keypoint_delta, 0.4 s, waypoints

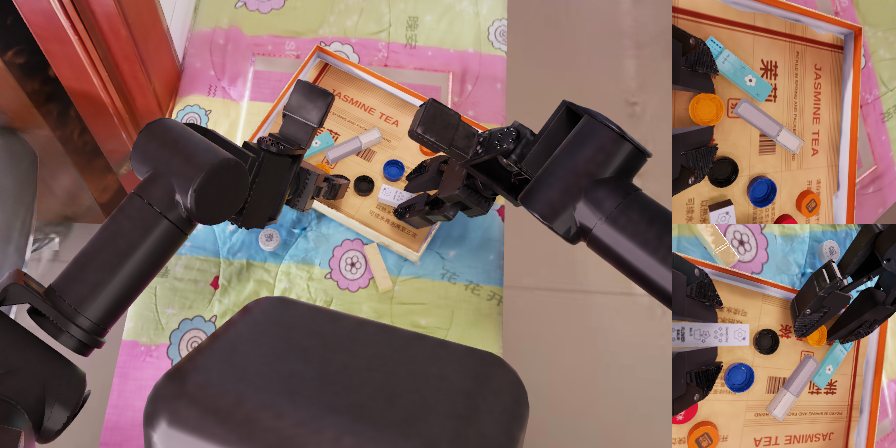R 101 958 445, -51 84 20, 36 -1 93, 22. L -24 968 489, 27 83 48, 88 0 -48, 29. Camera 1002, 0 92 39, 100 0 0

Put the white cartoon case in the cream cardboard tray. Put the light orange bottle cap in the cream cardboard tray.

R501514499495499491503500510 L501507500510500494490500505
